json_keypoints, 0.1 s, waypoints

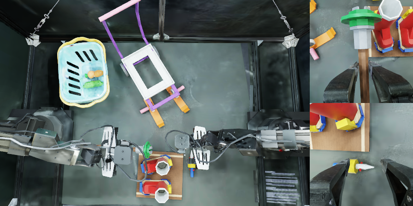R -78 -114 70, -28 40 -87, 95 -3 -32, 50. L -58 108 171, 0 -60 -80, -100 0 0, 12. Camera 3 7 866, 15 2 -99, 1 -100 -1
{"right": {"points": [-44.0, -161.3, 175.1, -111.1, -112.8, 81.5, -44.8, -114.9, 59.1]}, "left": {"points": [-58.0, 180.2, 266.2, -74.0, 107.8, 170.6, -42.3, 107.7, 170.6]}}

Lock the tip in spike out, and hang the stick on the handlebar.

{"right": {"points": [-42.0, -157.1, 173.1, -114.9, -129.1, 75.4, -49.0, -110.7, 57.2]}, "left": {"points": [-59.1, 180.9, 266.7, -68.9, 108.5, 171.0, -48.9, 108.6, 171.0]}}
